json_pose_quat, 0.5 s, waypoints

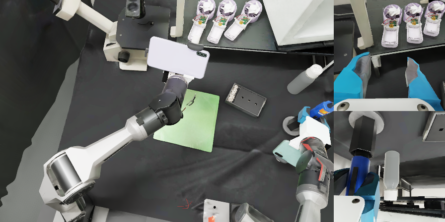R 341 -480 130, 66 -35 -67, 45 89 -2, 31. L 507 -57 201, 86 -20 -48, -22 -97 1, 51. Camera 58 -14 881, 33 2 -94, 7 -100 0
{"right": {"position": [0.341, -0.480, 0.130], "rotation": [0.395, 0.209, 0.888, -0.106], "gripper": 0.031}, "left": {"position": [0.507, -0.057, 0.201], "rotation": [0.060, 0.854, -0.095, 0.508], "gripper": 0.051}}

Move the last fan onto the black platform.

{"right": {"position": [0.339, -0.480, 0.126], "rotation": [0.393, 0.209, 0.889, -0.105], "gripper": 0.000}}
